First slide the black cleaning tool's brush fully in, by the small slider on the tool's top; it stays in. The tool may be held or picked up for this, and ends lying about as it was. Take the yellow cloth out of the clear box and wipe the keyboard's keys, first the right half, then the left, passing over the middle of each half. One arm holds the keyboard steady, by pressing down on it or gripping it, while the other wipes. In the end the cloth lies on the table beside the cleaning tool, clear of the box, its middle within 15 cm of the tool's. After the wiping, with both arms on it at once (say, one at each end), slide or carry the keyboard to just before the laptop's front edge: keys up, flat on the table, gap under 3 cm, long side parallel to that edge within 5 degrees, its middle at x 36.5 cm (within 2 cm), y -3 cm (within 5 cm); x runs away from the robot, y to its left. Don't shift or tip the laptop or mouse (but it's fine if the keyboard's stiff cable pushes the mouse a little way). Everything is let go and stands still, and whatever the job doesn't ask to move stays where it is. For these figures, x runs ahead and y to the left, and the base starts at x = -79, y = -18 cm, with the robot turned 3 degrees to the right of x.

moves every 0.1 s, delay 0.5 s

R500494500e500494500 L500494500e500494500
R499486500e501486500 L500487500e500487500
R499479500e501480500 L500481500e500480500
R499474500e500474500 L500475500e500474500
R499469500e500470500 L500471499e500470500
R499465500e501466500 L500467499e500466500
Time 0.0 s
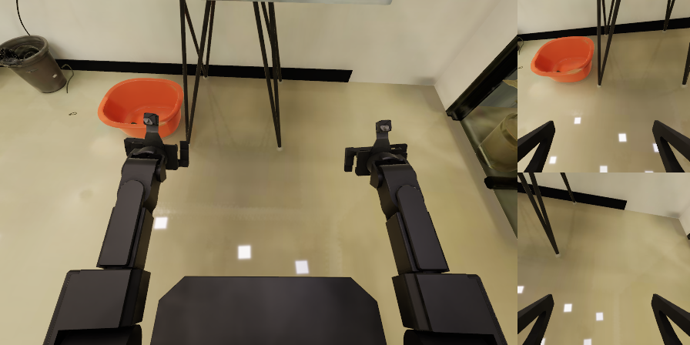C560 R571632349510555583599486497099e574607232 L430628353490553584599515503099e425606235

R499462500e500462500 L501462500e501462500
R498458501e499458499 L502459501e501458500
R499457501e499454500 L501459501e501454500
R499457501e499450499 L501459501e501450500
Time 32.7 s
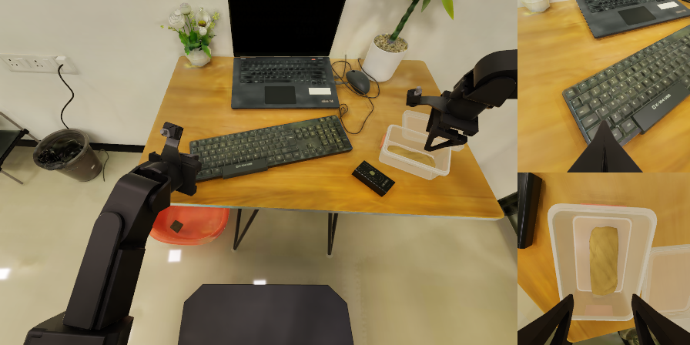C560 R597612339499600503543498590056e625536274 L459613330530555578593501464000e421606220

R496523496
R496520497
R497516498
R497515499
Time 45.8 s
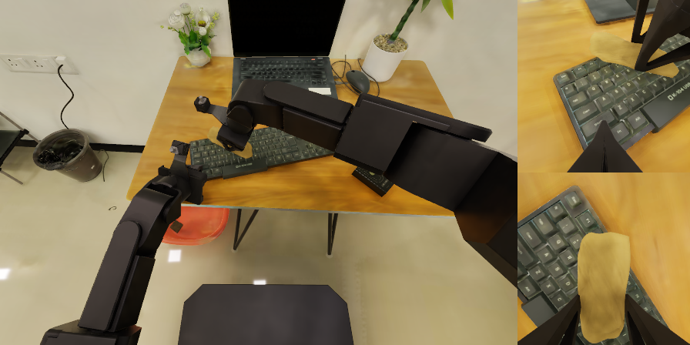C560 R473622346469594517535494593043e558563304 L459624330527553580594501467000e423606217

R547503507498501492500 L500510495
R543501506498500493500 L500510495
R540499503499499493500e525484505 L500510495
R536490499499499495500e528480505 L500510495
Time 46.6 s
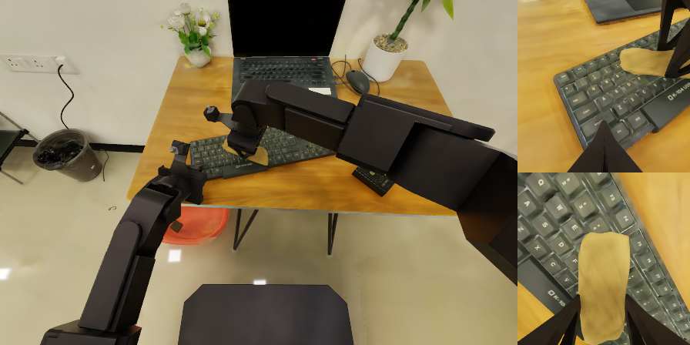C560 R490624342492599506536497593043e564561305 L459624330527553580594501467000e423606217

R543503466498495500500e545483489 L500510495
R545502467499492498500 L500510495
R542499467498494499500 L500510495
R542500466498495499500 L499510495
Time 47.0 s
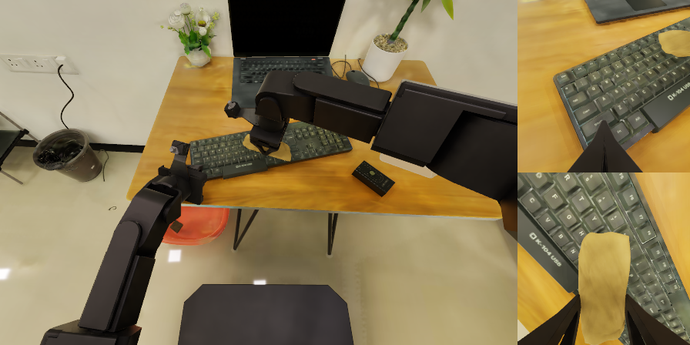C560 R507618338495600506534496594043e580554303 L459624330527553580594501467000e423606217

R541502464498494499500e539485480 L500510495
R534510468497495499500e529487484 L500510495
R527513474498495499500 L500510495
R513517486 L500510495
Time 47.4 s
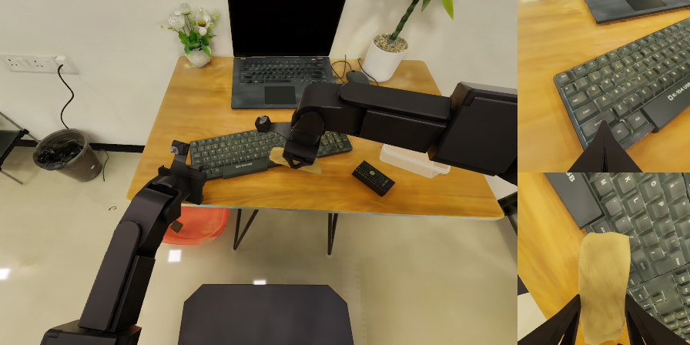C560 R524618328496600505528497596043e596550297 L459624330527553580594501467000e423606217

R507523489 L500510495
R503524490497499499500 L500510495
R503520495498500498500 L500510495
R503514500 L500510495
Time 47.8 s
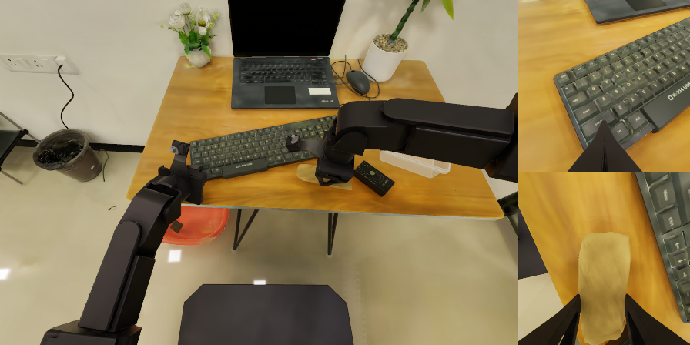C560 R535621320495600502524499597043e605547292 L459624330527553580594501467000e423606217

R499513499 L500510495
R498511496 L500510495
R498508496 L500510495
R499506495e496499503 L500510495
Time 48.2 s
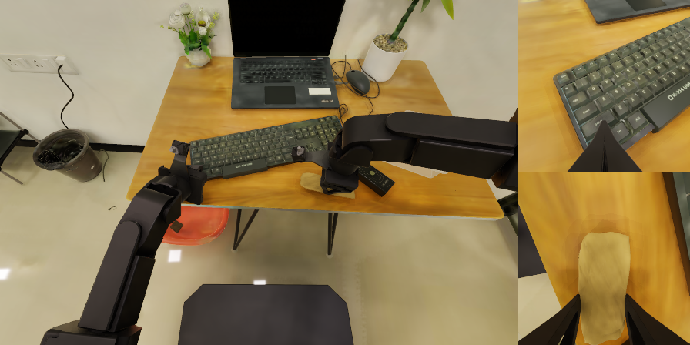C560 R538627318496600503523499597043e607548290 L459624330527553580594501467000e423606217

R499506495 L500510495
R499504497 L500510495
R497501499 L500510495
R498501499 L500510495
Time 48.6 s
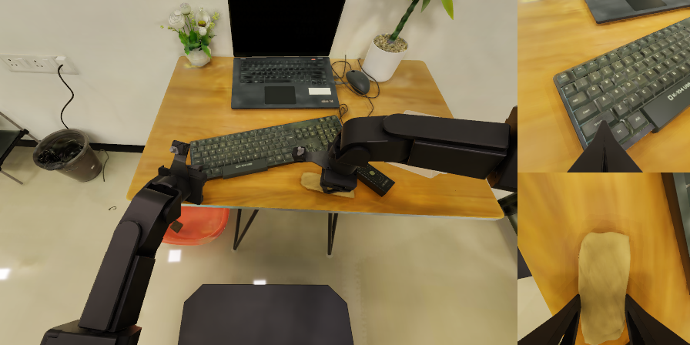C560 R538628319496600503524498597043e606549290 L459624330527553580594501467000e423606217

L500510495
L499510495
L500510495
L500510495
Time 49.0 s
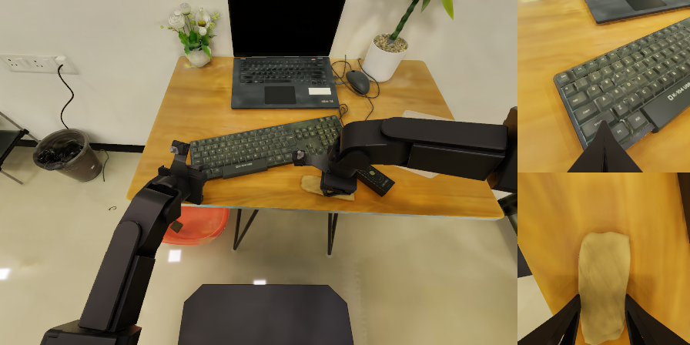C560 R537629318496600502523499597043e606549291 L459624330527553580594501467000e423606217

L500510495
L500510495
R500500500500500500514 L500510495
R500500500500500500514 L500510495
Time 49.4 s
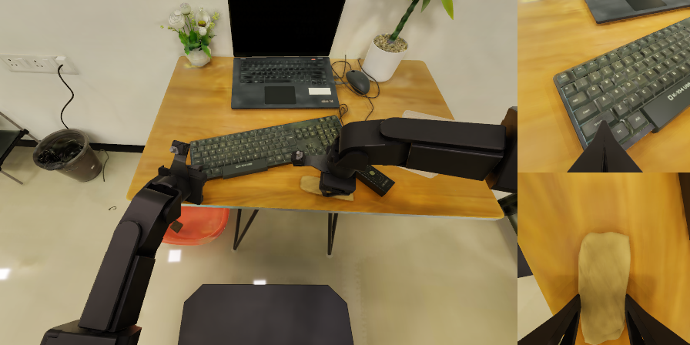C560 R537630318496600502522499597043e606549291 L459624330527553580594501467000e423606217

R500500500500500500509 L500510495
L500510495
L500510495
L500510495
R499495501 L500507496
R498491503 L500505498
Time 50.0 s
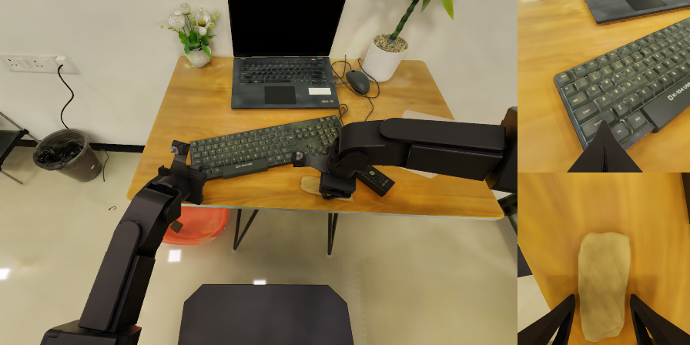C560 R537630318497600501522499597056e606549291 L459624330527553580594501467000e423606217

R497482505 L500502499
R496476505 L500499501
R496467506 L500495502
R498462506 L500492504
R505472512503509503495 L499487503498501501514
R514486515505519504495 L498482502497501501506
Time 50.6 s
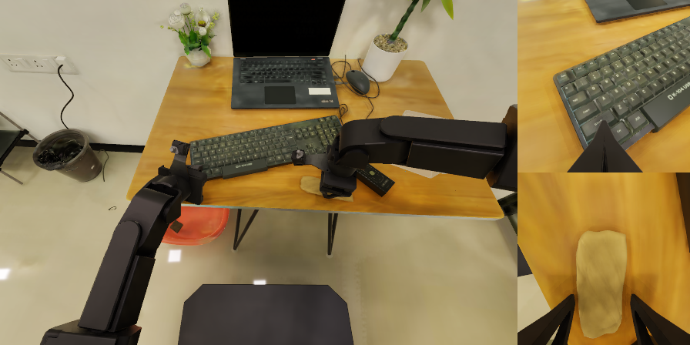C560 R538628318498600501523500597056e606547292 L459624330527554580594501467000e423606217

R523497514505524504495e519497485 L497481500491504504512
R524503512504524504495e517500485 L496480500484507508507
R523503512504523504495 L492479501483509511517
R522505512504524504495 L491477502484509511513
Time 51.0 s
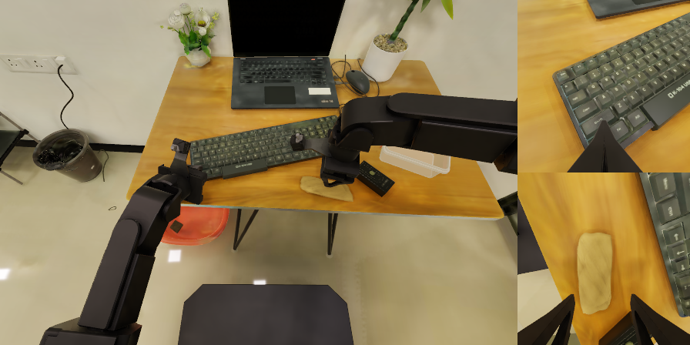C560 R536616323496600503527498596055e607543292 L459624329526559576594501467002e422606219

R522504512504523504495 L492476504486508509517
R521502512504521504495 L495475507488507508511
R519502509502518502495 L496478507491506507511e451469548
R518503508502514502495 L497483508493506504507e429449555
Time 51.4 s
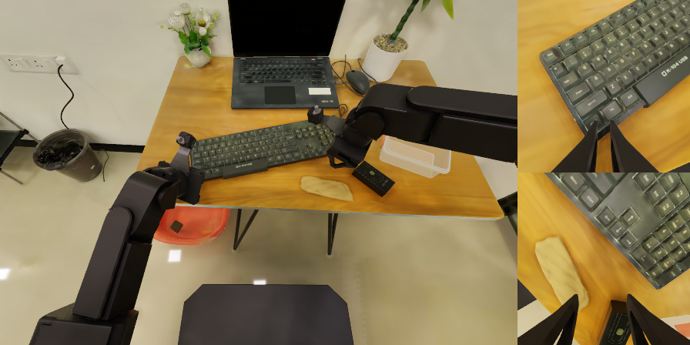C560 R545616332494599515563492577046e611543288 L457625322522584549591501458021e419605228

R514503505501509501495 L485487506497507509506
R513503501500507500495 L493486509500503505500
R510502500500505500495 L508489506e491487517
R508502498499502500495 L504489507503503500500
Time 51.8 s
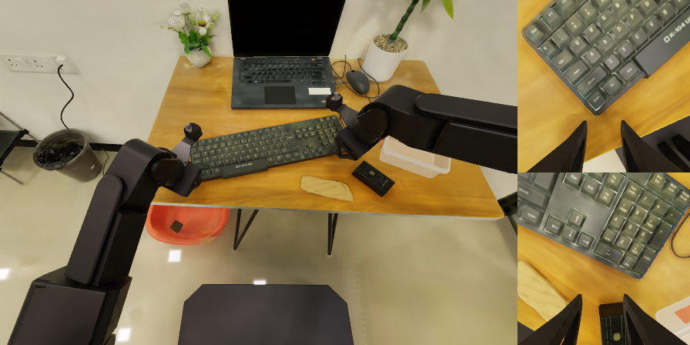C560 R550617338494597523582492557038e613546285 L458621320519595525587496450038e409598241

R508501498499501500495 L496485512505501500500
R508501498499502500495 L500486510504501499500
R508501498499502500495 L501486510504501498500
R508501498499501500495 L500489507503501499500
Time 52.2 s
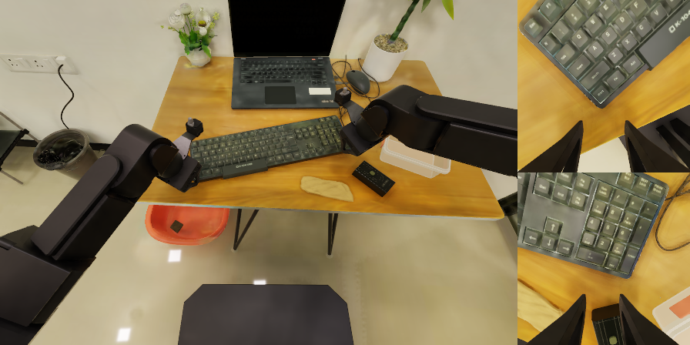C560 R551617339495597525585492551031e613547284 L456622318513597519585499447042e397589251

R507501499500501500495 L499493504
R504501499500501500495 L501495502
R501500499500500500495 L502496501
R500500500500500500495 L501497500
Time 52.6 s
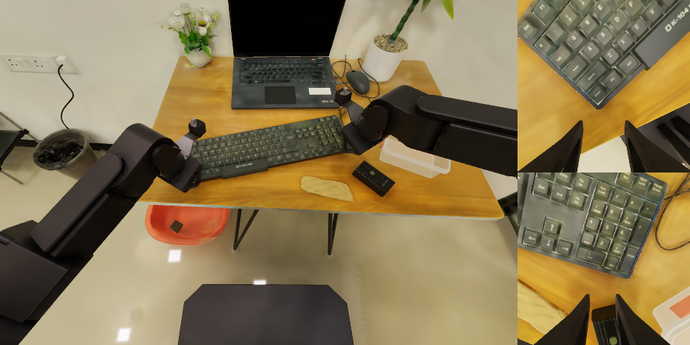C560 R552617339494597524586492551023e614547284 L455620321513597521585500447042e396588253

R500499500500500500495
R500499500500500500495
R500499500500500500495
R500499500500500500495
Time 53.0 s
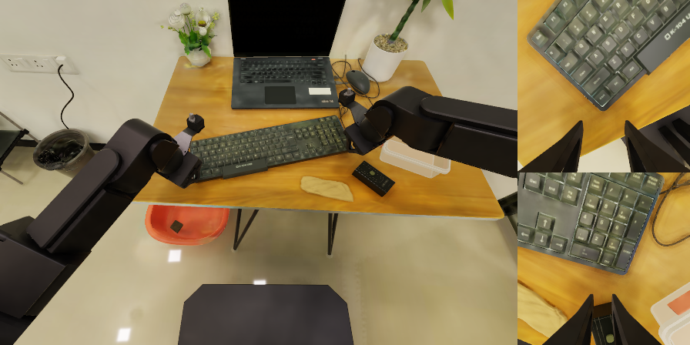C560 R553618339495597524586492550016e615547283 L455619321513597522584501446042e395587253

R500499500500500500495
hold
hold
hold
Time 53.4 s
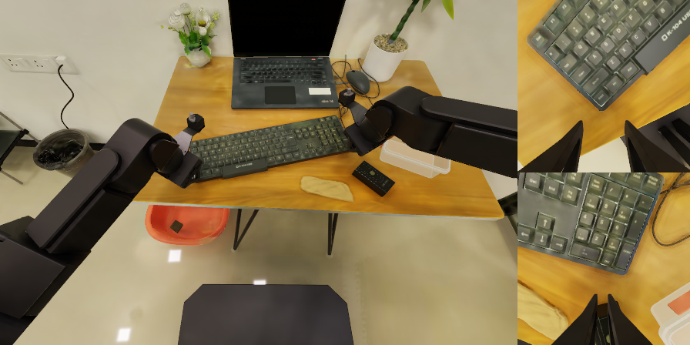C560 R553618339495597524586492550005e615547283 L455618321513597522584501446042e395587254

R500507499 L500508499
R500515498 L499516498500500499500
R501523495499501500500 L497524495e491492498
R500525495 L494530491497499501500e489490499
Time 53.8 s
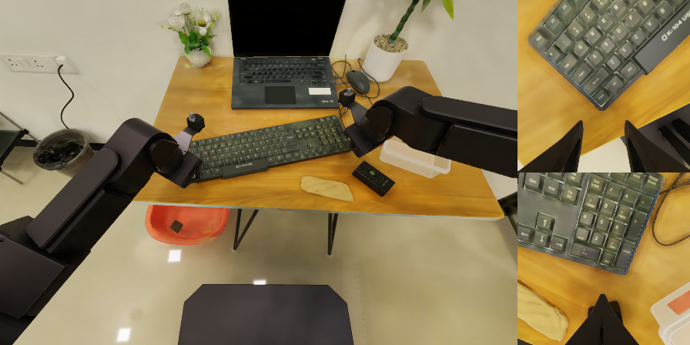C560 R553617339495597524586492550000e615547283 L455618321513597522584501446042e395587253

R498519498 L492527493496500503500
R498514500 L496519497497499501500
R495512501 L499517498
R493513500 L500518498e496493507
R492510502 L502515501497499501500e497492513
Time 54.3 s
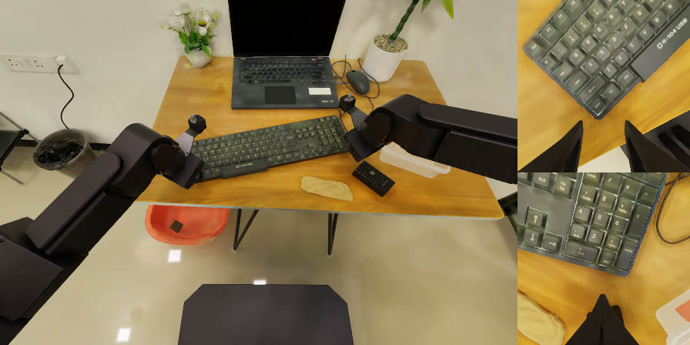C560 R555624338494597524587493548000e614549282 L455623321516596525584501445042e393585253

R491506505 L500509506498500503500
R491503508 L503505510
R491502509 L505507508
R492500509 L507507510e505495517
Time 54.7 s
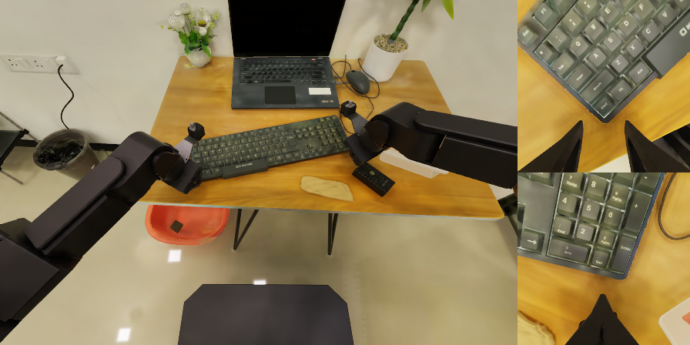C560 R556627339495597525588493548000e614550282 L456627321518595524584498446042e392584254

R492497508 L505506515e504492521
R492496508 L501505518
R492497507 L500506517
R493498507500501500500 L500507518499500501500
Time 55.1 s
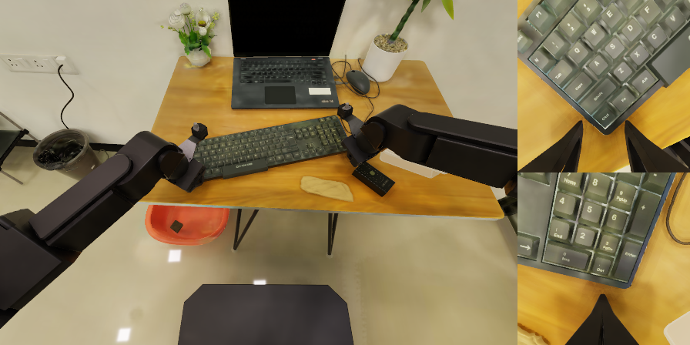C560 R556629340495597523587493548000e612551283 L455628324515596524584501446042e392581259

R492498507500503500500 L500506519499502501500
R491498508501503501500 L500506519499503501500e503489520
R491498508501503501500 L500506518499503500500e502488520
R492498507501504501500 L497506517499504502500
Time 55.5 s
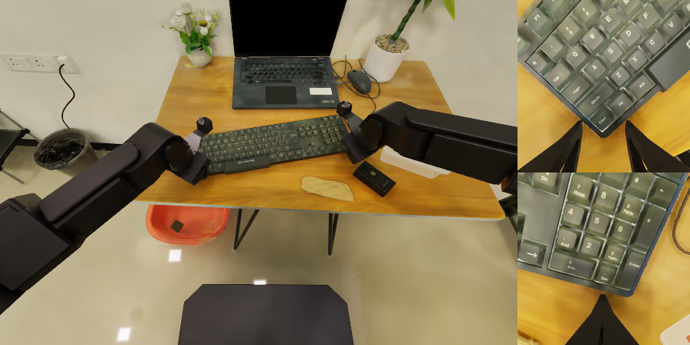C560 R556628342496597524588492548000e612551284 L457628330515596523583500445043e393579265

R492499507501504501500 L496507516499503501500
R492499507501503501500 L497507517499502501500
R492500507500503501500 L497507518498502501500
R492500507500504500500 L497507519499502501500
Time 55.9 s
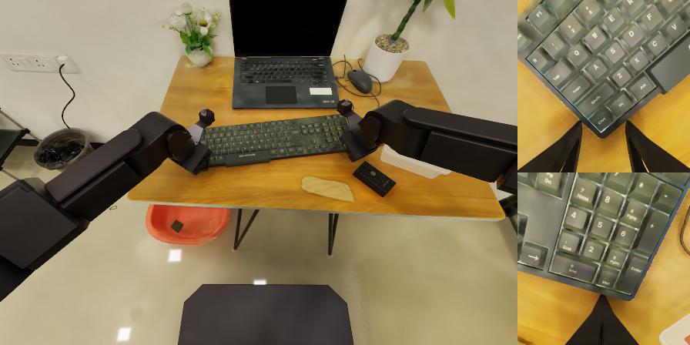C560 R556628343497597524590492543000e611552285 L458627337517596523580500441044e394576270

R492500507500504500500 L497507519499502501500
R492500507501503501500e492508502 L497508517499502501500e507490517
R493500507501504501500e493508502 L498508518499502501500e507490517
R493502505500504500500 L496507517499503502500
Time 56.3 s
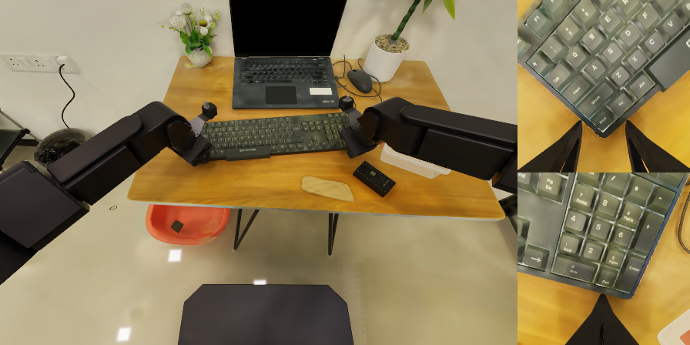C560 R556628345498597524592492538000e610552285 L457627342518596521576500434044e395573275

R492502505500503500500 L497507517498502501500
R500500500500500500500 L500500500500500500500 B500500500
R500500500500500500500 L500500500500500500500
L506501494500505499500
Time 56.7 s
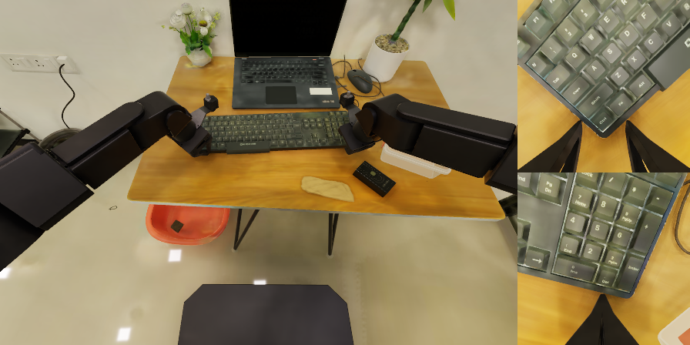C560 R556627347500597524595493531000e608553286 L457627349519596520571501430044e396570280

R497500500 L500505498
R497500500 L499505498
R497500500 L499505497
R498499497 L497504496
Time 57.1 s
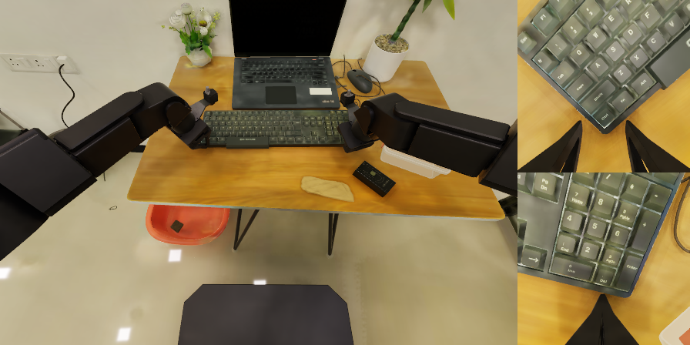C560 R556628347501597524595492529000e608554286 L458626351521596521569501428043e397568283

R499498495 L494502495
R500497493 L492499494
R502496492 L493498493
R503482490 L498485490
R502468489 L500471488
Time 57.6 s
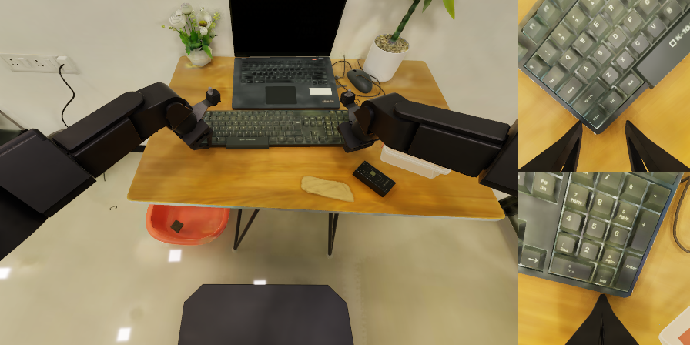C560 R556628347501597524596492528000e608554286 L458626351521596520569501427043e396567282

R505456487502498501540 L500459486502501499522
R509449488503498501540 L498456484502501499522
R517457486503499500540 L497462483502501499512e480478493
R520466486502498501534 L495469486e481476495
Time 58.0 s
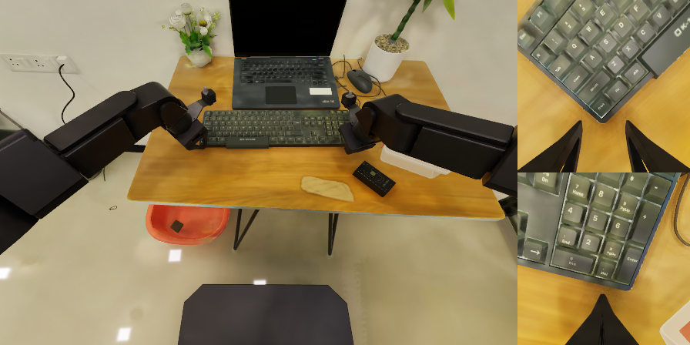C560 R557626344501598522596492527000e610553284 L455624349520596519569500427043e394566281

R516480490501498501521 L493482490502503502500
R512488497502500500509 L498494493
R505493499 L501501495
R504493498 L501501495e496487503
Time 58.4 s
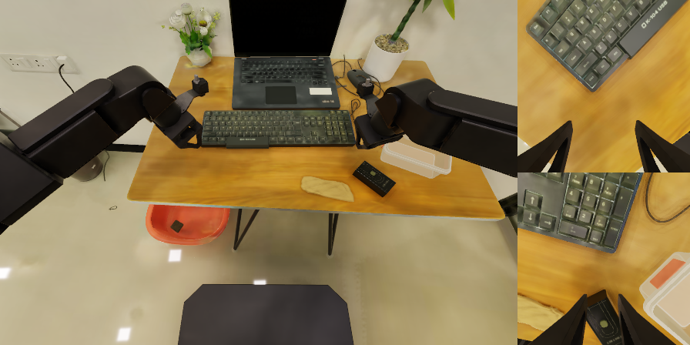C560 R562611338502597523596492528043e617546280 L453609342521596518570498429064e388562278

R508494498 L499501495e494484503
R508494498 L494498497
R506495498e505490497 L498498498
R502496499e503491499 L502500497
